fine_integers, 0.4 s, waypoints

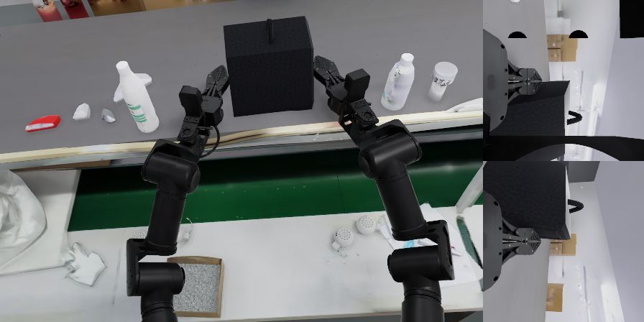R 832 -149 573, 94 34 -1, 34 -94 0, 0. L 822 122 578, 96 -27 -1, -27 -96 0, 0. Camera 2 22 1335, 56 6 -83, -3 -100 -9
83166,-14918,57311,-20399,-3538,-20227,0,82161,12244,57845,20812,-2894,20682,0

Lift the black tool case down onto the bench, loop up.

79497,-14322,57515,-20154,-3774,-20086,0,78519,10162,57954,20593,-3199,20581,0
